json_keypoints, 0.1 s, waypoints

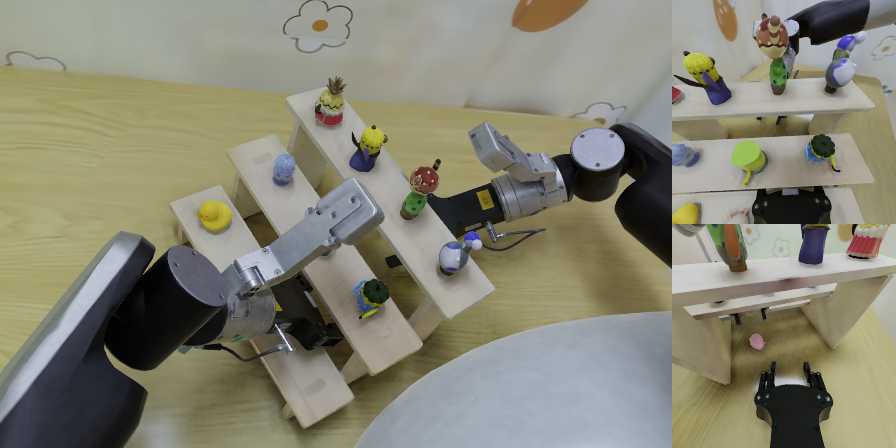R 413 -85 34, -8 87 -48, 100 9 1, 51. L 313 25 58, 31 -67 -67, -91 -42 0, 50. Camera 4 202 701, 52 -26 -81, -15 -96 22
{"right": {"points": [422.1, -189.5, 92.4, 377.3, -88.1, 34.2, 448.4, -81.7, 34.6]}, "left": {"points": [275.0, 105.1, 138.3, 281.0, 9.7, 57.7, 344.7, 39.5, 57.8]}}

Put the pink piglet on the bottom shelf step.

{"right": {"points": [420.2, -190.4, 91.6, 377.6, -88.0, 33.9, 447.7, -82.8, 34.2]}, "left": {"points": [280.3, 88.7, 124.0, 285.8, -7.2, 43.7, 350.6, 23.0, 43.9]}}
